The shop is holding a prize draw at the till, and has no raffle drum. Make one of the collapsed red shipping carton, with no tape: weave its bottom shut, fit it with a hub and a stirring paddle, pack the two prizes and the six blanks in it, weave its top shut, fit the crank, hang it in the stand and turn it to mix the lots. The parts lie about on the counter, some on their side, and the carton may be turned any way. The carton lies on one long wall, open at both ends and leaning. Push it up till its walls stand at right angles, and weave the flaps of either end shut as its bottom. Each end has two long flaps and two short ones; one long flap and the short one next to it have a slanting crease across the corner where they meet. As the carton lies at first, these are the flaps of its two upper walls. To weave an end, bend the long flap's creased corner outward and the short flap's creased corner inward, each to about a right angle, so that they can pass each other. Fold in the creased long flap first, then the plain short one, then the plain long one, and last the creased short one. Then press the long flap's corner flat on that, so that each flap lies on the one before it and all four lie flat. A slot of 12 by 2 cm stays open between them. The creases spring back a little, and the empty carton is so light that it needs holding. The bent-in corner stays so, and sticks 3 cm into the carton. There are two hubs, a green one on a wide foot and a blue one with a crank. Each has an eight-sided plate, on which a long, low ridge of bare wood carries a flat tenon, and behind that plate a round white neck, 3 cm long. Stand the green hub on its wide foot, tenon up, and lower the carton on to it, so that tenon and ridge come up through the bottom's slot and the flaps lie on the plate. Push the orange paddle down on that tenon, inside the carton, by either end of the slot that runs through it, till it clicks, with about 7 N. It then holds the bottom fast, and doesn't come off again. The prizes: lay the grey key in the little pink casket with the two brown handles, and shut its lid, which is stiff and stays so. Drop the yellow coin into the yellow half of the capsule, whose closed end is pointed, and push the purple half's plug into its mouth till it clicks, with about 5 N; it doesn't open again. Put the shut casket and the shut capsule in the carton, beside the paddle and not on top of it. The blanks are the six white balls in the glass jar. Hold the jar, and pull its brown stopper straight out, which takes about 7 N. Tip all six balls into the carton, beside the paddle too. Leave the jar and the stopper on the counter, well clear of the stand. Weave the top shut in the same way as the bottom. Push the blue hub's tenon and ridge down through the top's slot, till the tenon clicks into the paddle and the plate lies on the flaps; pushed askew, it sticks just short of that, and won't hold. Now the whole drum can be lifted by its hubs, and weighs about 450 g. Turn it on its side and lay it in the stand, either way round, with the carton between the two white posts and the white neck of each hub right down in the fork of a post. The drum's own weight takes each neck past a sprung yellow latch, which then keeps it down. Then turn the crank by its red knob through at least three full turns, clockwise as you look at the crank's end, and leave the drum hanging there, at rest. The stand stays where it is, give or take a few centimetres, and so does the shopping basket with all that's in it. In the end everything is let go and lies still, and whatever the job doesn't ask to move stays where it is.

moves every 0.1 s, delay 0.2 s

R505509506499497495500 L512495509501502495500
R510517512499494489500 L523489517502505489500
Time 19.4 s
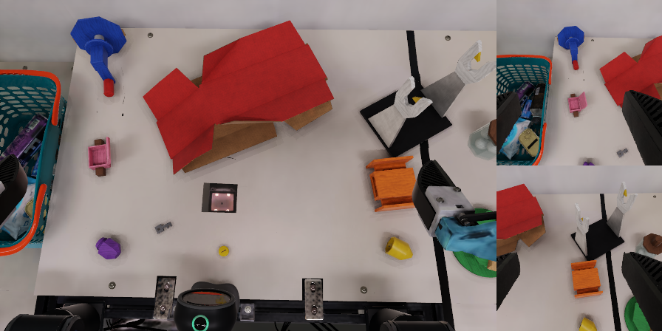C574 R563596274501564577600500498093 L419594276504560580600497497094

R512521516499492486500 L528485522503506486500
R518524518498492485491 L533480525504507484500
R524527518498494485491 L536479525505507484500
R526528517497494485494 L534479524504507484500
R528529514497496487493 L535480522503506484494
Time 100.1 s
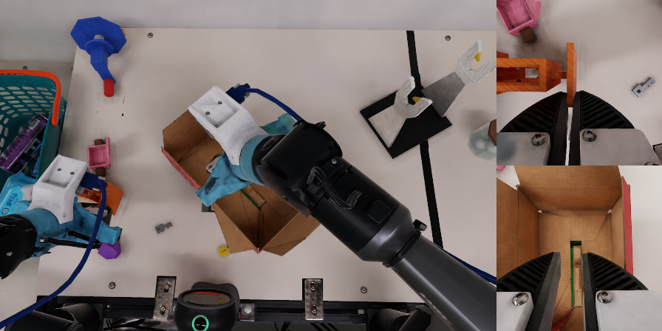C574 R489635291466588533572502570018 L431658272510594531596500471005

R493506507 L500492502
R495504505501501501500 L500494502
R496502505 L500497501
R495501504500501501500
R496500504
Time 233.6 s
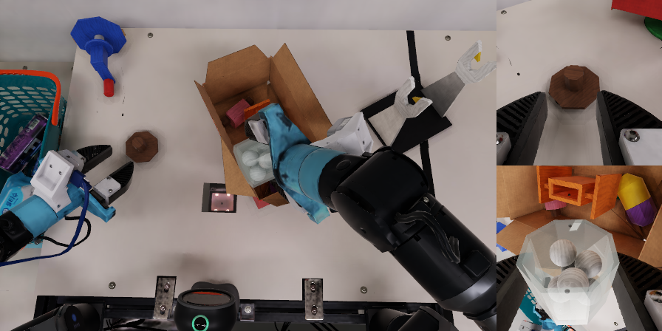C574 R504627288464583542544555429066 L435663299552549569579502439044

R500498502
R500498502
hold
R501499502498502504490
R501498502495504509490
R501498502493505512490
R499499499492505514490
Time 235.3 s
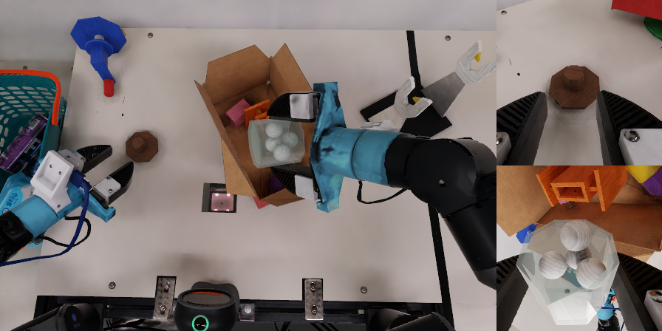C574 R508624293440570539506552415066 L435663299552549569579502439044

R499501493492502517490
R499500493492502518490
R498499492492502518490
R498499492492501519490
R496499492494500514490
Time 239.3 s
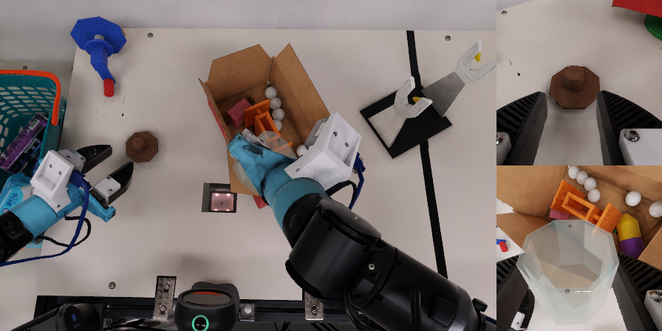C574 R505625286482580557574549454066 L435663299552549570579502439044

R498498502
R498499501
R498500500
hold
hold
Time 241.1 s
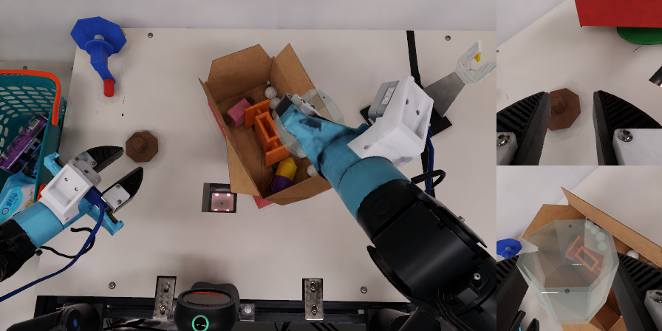C574 R520610296481567572577556469066 L444653294554549569567524430036

R543470512517499492490 L504455514512493503495
R539474511515499492490 L501456517510491500500
R526482506511499495490 L499468514507492499500
R526484506510500494490 L499467514505491495495
R530483507512501492490 L499463514505490492495
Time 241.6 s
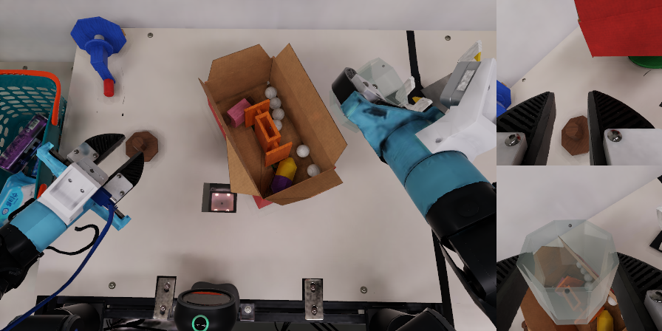C574 R538601302487553584583552480066 L448638297549541577567539437028

R535482508513502491490 L499458515505489489500
R538484509513503489490 L499457515504488487500
R540486509512504488490 L499460514502487486500
R537488509511504488490 L499464513500488486500
R537491508510504488490 L499469511499489486494
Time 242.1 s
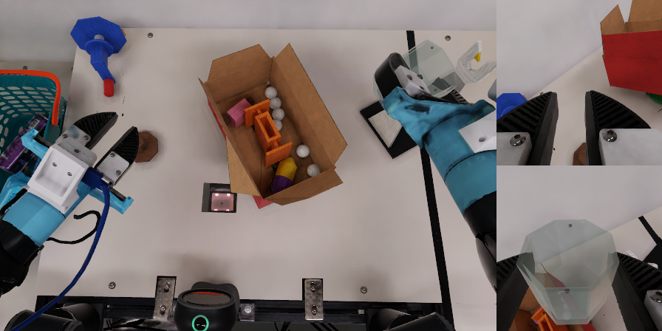C574 R552597305497543590589543483066 L450624302544531584578534447023

R539493508510505487490 L499472510498490486494
R540495508509505487490 L500474509497490486500
R540498508508506488490 L501478508496490486500
R540501508507506489490 L502481507494491486500
R541505508505507489490 L502485507493491486500
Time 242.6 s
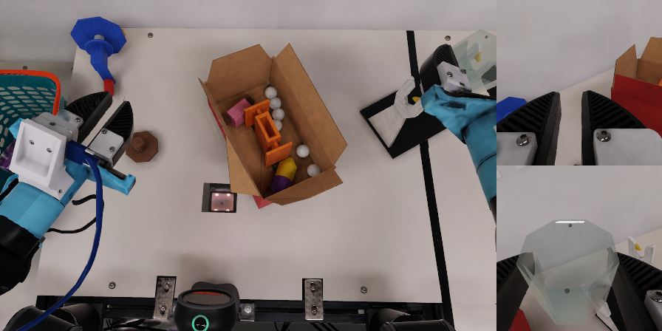C574 R569598309511534593594527479066 L451613305538525589589517457018

R528503506504505492490 L500490505495494491500
R527506505503505493490 L502493504494495492495
R531508505503505493490 L504495504493495491495
R538512505502507493490 L506494504492494489500
R528508503502505494490 L504495503494495492500
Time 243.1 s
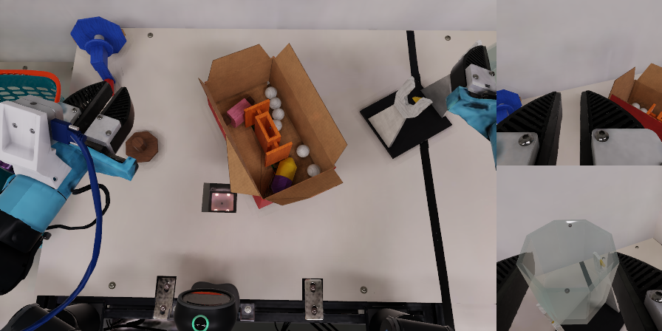C574 R582602311523529593595516472066 L453608306534526590594498465015

R527509501502505495490 L505497502493495492500
R530511500502505495490 L507498501492495491500
R536515499501507494490 L509498500490495489500
R526511500501505495490 L506498501492496492500
R526511498501505496490 L507500500492496493500
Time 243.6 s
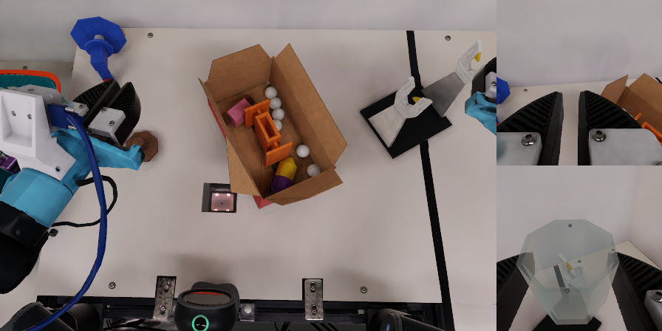C574 R595609311533527590593509464066 L456607307533530590594483471013

R529513496501506497490 L510502498491496493500
R535517494501508497490 L512502497489496491500
R526512495501506498490 L508501498492496493500
R526513493501506498490 L509503497491497493500
R528514491501507498490 L512505495489497493500
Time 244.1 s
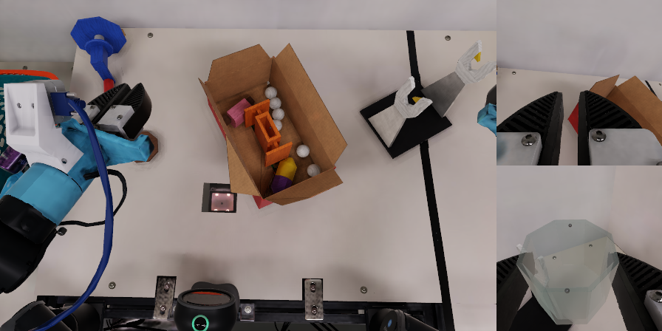C574 R607618310541529587590502457066 L459608305533537587592468479013

R533519489501508497490 L515505494488497492500
R524513491501506498490 L511504495491497495500
R524513489501506499490 L511504494490497495495
R526515486501507499490 L513505492489497494495
R530521483501508499490 L516507490487497493500
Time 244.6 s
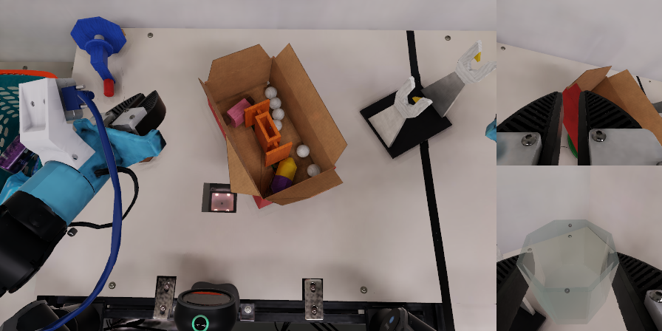C574 R617627306548531582586499450066 L464610303534545583589456487012

R522515487501506499490 L512506492490498495500
R521515486501506499490 L513506490489498496500
R523516483501507498490 L515507488488499496500
R527521479500509499490 L519508485486499495500
R520515484500507499490 L514506488490499497500
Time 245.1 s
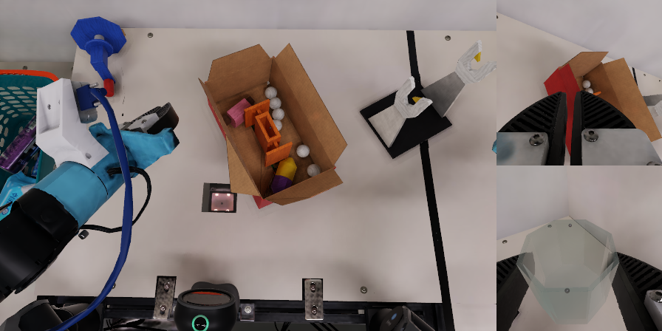C574 R625637300554533577582499443066 L470612299536554576585448497006

R519515481501508500490 L514507486489499497500
R520517478501509500490 L516508484488499497500
R523522473500510500490 L519509482486499496500
R519515479500508500490 L514507486489499497500
R517516478501508500490 L515507483488499498500
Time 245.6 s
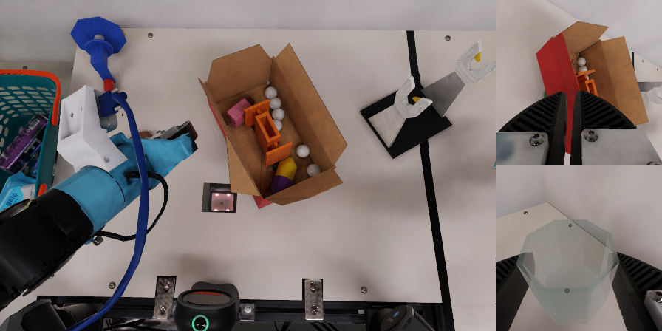C574 R632647293561536571577498436066 L476615293539564567581442507006

R517518476501509500490 L517507479487500498500
R518523471500510500490 L520509474484500498500
R514515478500508500490 L514506481489500499500
R511516483501506499490 L516508478487500499495
R510519487501505499490 L519510473484501498495
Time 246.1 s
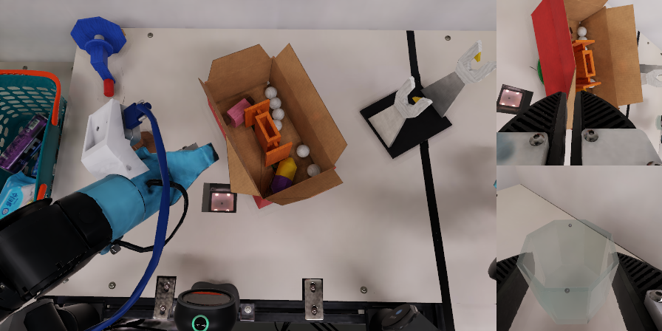C574 R637658284566540564570499429066 L483619285542573555579441518006

R509517489501505498490 L518509475485501498500
R507515491501504498490 L515518480488501499500
R506514494501503498490 L512526486492500500500
R506508495501503498490 L507534493495500501500
R505501495501503498490 L504539499
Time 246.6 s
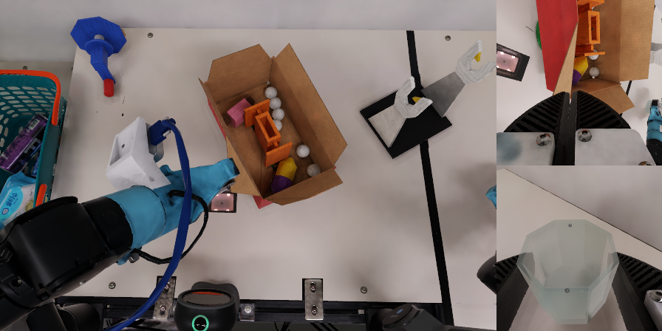C574 R638667281567541562568499427066 L489623277545579541577442528000

R504500493500503499490 L501535504
R504500494 L498530507
R504501494500503499524 L496526508
R503501494500503499524 L495526508
R493494485500502499520 L497519506
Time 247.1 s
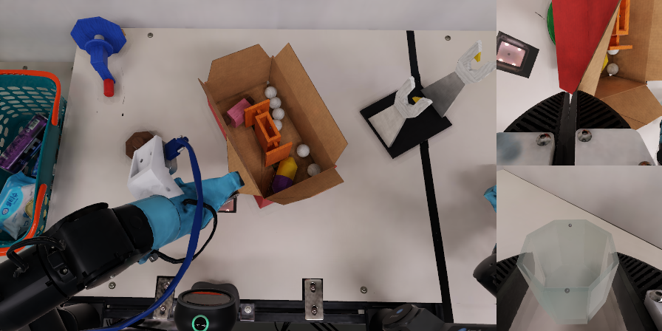C574 R639667281568539562568499426067 L490637276545581538577444530000

R481489477 L499511504
R481489481 L500505502
R478487483 L500503502
R478488483 L499504502
R478489483499499502500 L499504502
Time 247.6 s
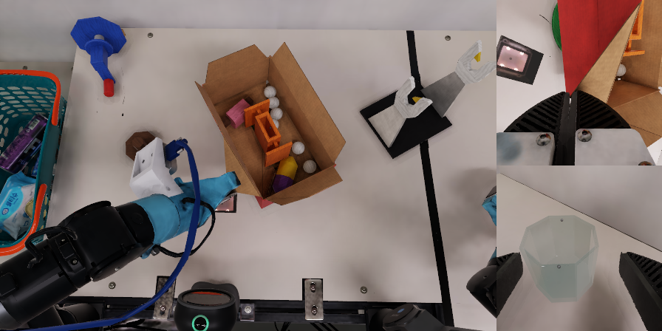C574 R635664274571537560565498424088 L489641277545581538577443530000

R485495490 L497496499
R492500496 L495490496
R496502499 L494486495
R497502499 L494483494
R497502499 L495483496
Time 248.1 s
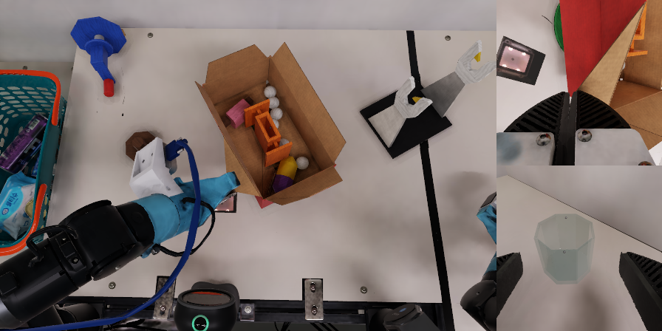C574 R630660270570538561566498425088 L488642277544581538577444530000

R497502499 L496484496
R498502500 L496485496
R499501500 L496484496
L497484495
L498487496
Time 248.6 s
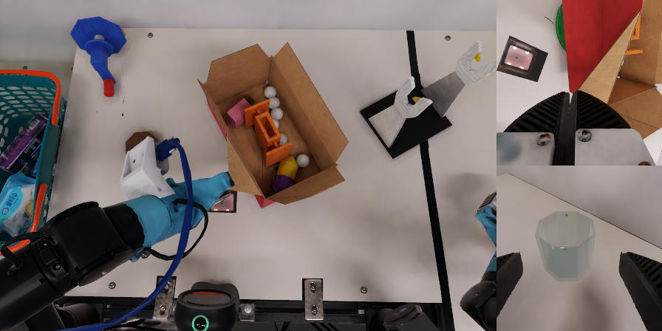C574 R629661270570539561566498425088 L486638276544582538578445530000

L499490497
L499492498
L499492498
L499492498
L499494499
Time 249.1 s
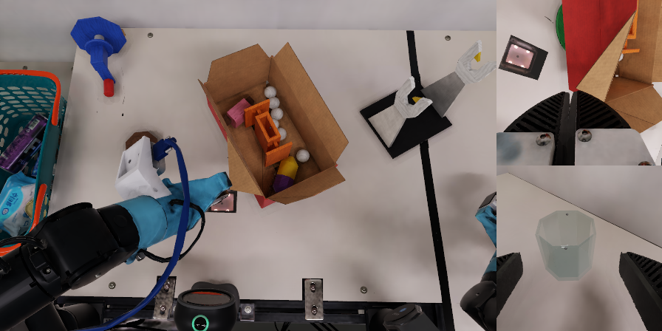C574 R629661270569539561566498425088 L486636275544582537577444530000

L499497500
L500499500
hold
hold
hold
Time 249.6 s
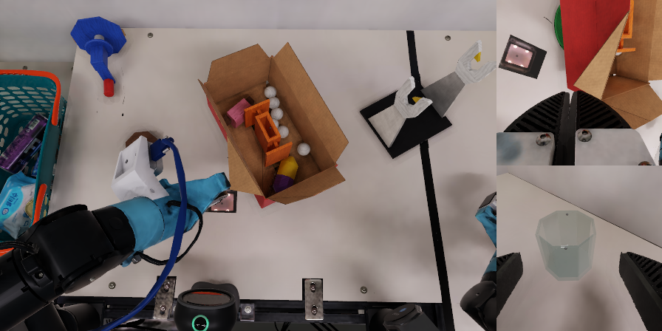C574 R629661270569539561566498425088 L486634275544581538577444530000

hold
hold
hold
hold
hold
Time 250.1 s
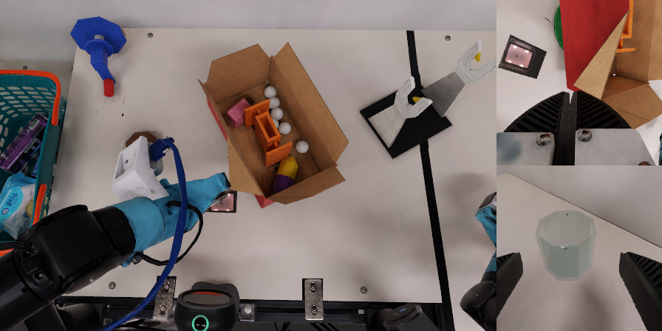C574 R629661270569539561566498425088 L486634275544581538577444530000

hold
hold
hold
hold
hold
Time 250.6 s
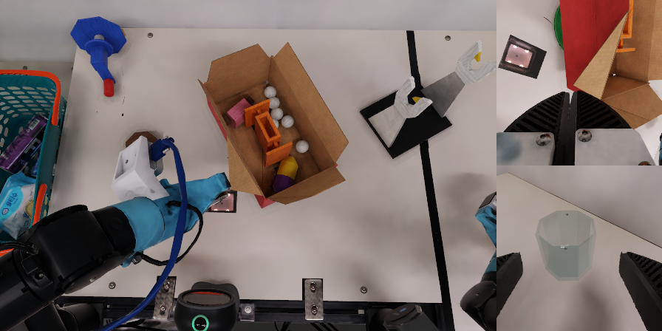C574 R629661270569539561566498425088 L486634275544581538577444530000

hold
hold
R506480510498498493500 L492486504507503499514
R512460520496496486500 L485472509513506498510
R513444530496493482496 L478461513519509498515
R510439533496492482500 L476459515520510498508
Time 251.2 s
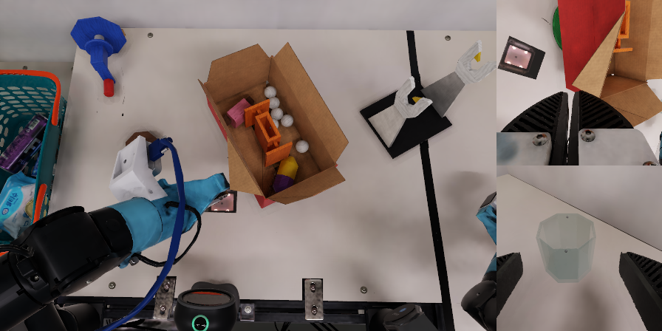C574 R630658271570537561567496426088 L485632275546580540577442527007

R499440535496490485495 L477459515520510497514
R490443536496489487500 L479458514520510496510
R480446536497488490495 L481457513520510496514
R473449536497487491500 L483458513520510496509
R470457531498488494500 L486463511517509496512
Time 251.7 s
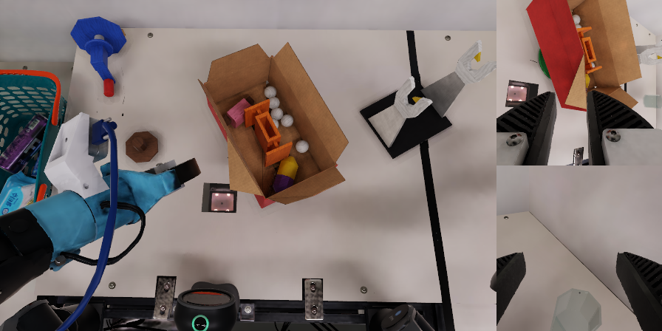C574 R631634285568525569573476436082 L475616281554566552577436500028

R469465526498489495500 L489468509515507496508
R469470523498489497500 L491471507513506497505
R480480515498492498500 L494481504508504498500
R478481514499492499495 L494482503508505498508
R471480516498490498495 L492480504508505498508
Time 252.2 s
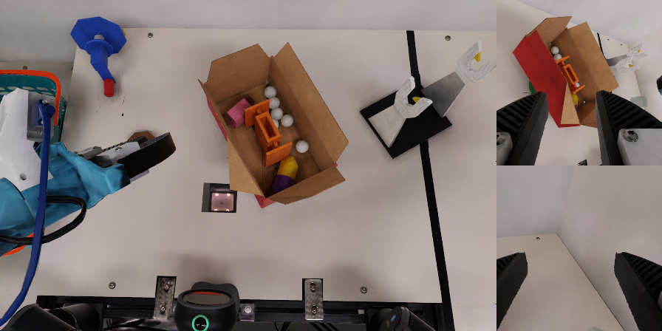C574 R619619296557522579581468450079 L469603285562552559574436479042

R464477519498488498500 L491476505510506497505
R474481514499492498500 L494480503508505497500
R473483512499491499500 L499488500505503498500
R468484512498490499500 L501495499
R461482513497488499500 L501497499
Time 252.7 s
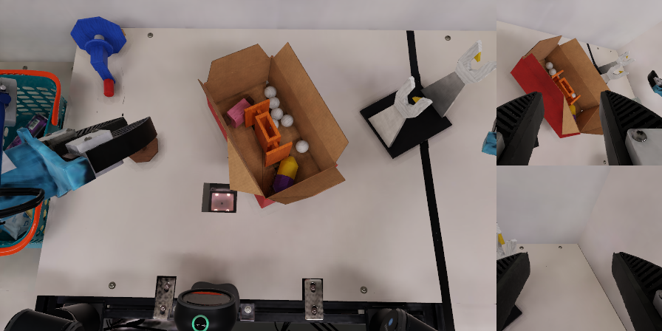C574 R609613302547524585586465462075 L465596288566544561571437469050

R457482512497486499500 L501497499
R455484511496486499500 L501497499
R455486509496485499500 L501498499
R469490506497490499500
R468491504497490499493
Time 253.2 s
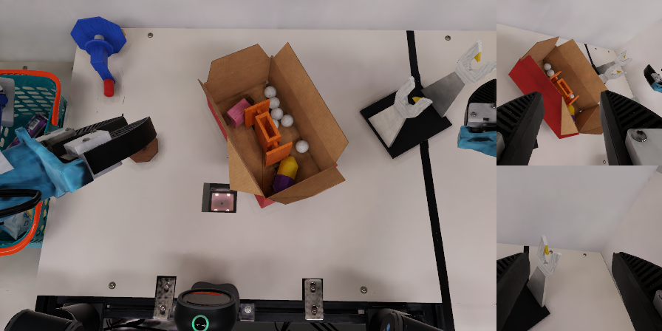C574 R593608307533529590591463479075 L466595288567543560570437467050

R463492503496488500493
R455491503495486500500
R468492502497490500500
R467494500497490500500
R464495498496488499500
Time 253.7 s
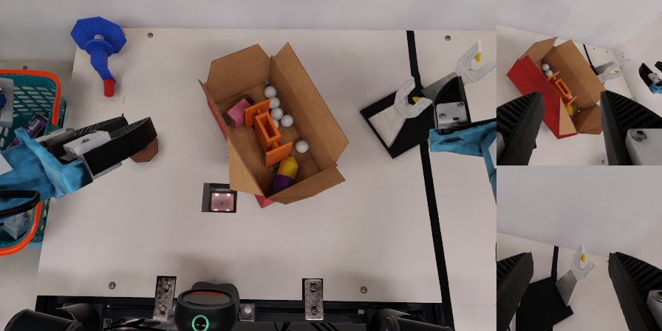C574 R578606308518535592592462497068 L466595287567543560570437467050

R457495497495486499500
R454496494494485498500
R453498492493485499500
R456499491493486499500
R458500489493486498494
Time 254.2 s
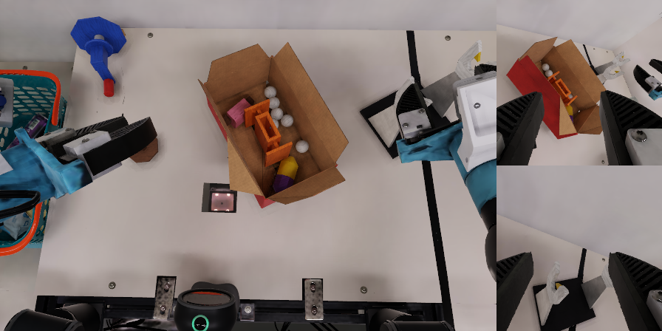C574 R563606307502542591591461516068 L466595287567543560570437467050

R458502487492486498494
R460503487492487497500
R461505485492487497500
R461508484491486496500
R464509485491487496500
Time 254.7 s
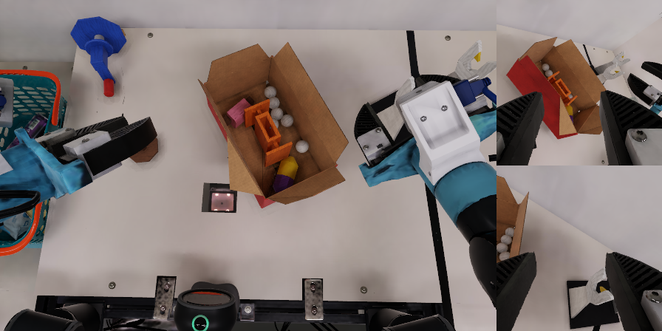C574 R545607302486552584584462538063 L466595287567543560570437467050

R464510482491487495500
R464511480491487494500
R468511481492488494500
R469512479491488493494
R470512478491488493494
